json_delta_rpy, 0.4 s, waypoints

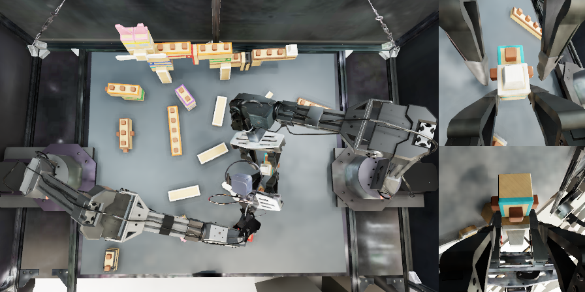R 26 -147 89, -64 -40 -66, -14 -78 61, 50. L 7 -162 63, 76 -48 -44, -13 -78 62, 31. Camera 0 0 850, 11 -2 -99, 0 -100 2

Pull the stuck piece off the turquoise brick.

{"right": {"position": {"x": -0.7, "y": -0.4, "z": -0.2}, "rotation": {"roll": -0.1, "pitch": 0.0, "yaw": 0.1}, "grip": 0.18}, "left": {"position": {"x": -0.2, "y": -0.1, "z": 0.1}, "rotation": {"roll": 0.0, "pitch": 0.0, "yaw": 0.1}, "grip": 0.00}}
